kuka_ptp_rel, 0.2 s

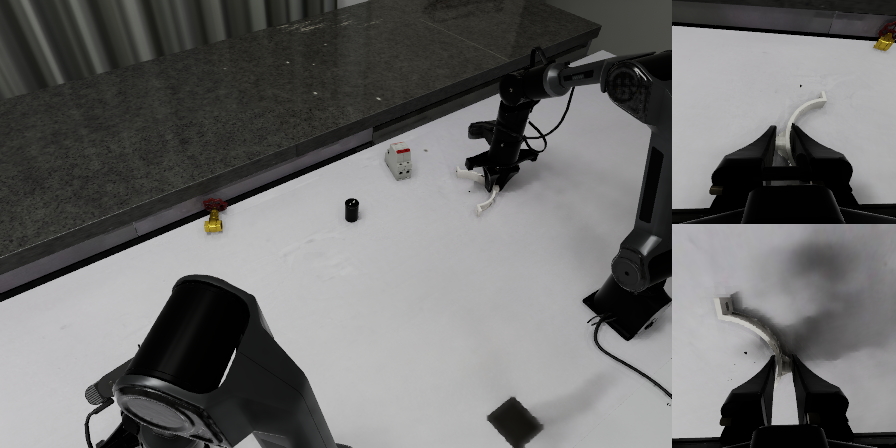R joints -7 114 -72 -2 56 16, 343 -359 17, -2 1 -100, -38 -92 0, 17. L joints 42 106 -20 44 -44 -12, 300 432 22, 78 9 -62, 12 -99 0, 19. Camera -126 386 711, 58 -40 -71, -57 -82 0

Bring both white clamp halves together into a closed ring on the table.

R: PTP_REL {A1 2.52, A2 -1.95, A3 0.16, A4 0.17, A5 1.83, A6 1.62}
R: GRIP(0.0)
L: PTP_REL {A1 -6.30, A2 -5.73, A3 1.93, A4 -2.63, A5 3.57, A6 -2.84}
L: GRIP(0.0)
